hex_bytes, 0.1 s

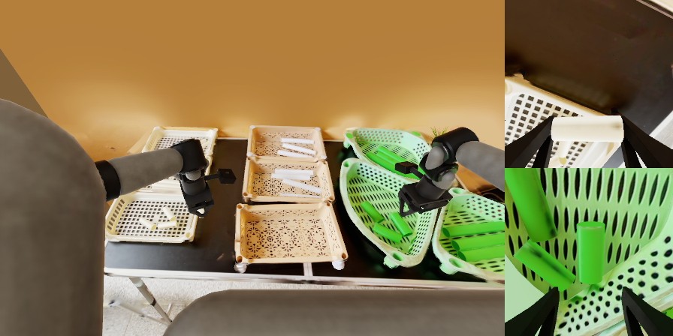R 452 591 405, 0 100 -1, 98 0 21, 52. L -148 587 415, 1 100 0, 41 -1 -91, 54. Base. Camera 677, 0 72 70, 100 0 0

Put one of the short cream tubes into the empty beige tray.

8008008008008008006B383A8637FD8097E68767A4800800800
